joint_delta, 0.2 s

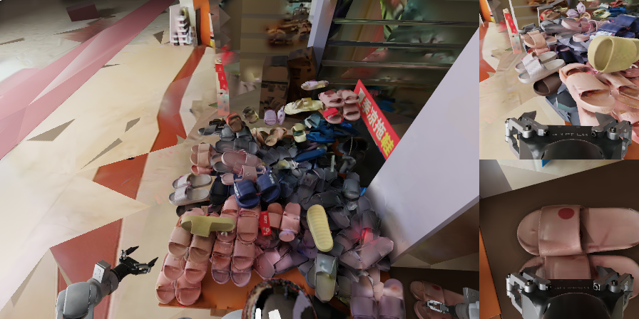R joints -81 -11 -20 56 103 -19 -30, 211 -847 41, 26 -16 -95, -34 -94 7, 102. L joints 142 -52 -113 -122 -53 34 52, 305 458 303, 76 -32 -57, -39 -92 -1, 102. Camera -59 70 1263, 69 2 -72, 5 -100 1

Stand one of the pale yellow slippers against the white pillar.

R500500499503502501501499
